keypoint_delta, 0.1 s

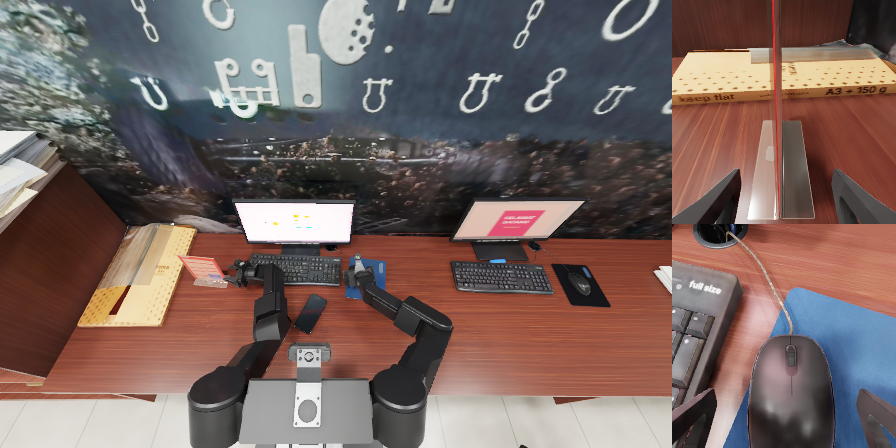R 112 1128 610, -15 74 66, 98 1 22, 89. L -457 1092 581, -98 15 10, 10 0 99, 58. Camera 1173, 1 78 62, 100 -2 0

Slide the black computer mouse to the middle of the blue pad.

R502511502497501498506502498 L509497487499495502499495493
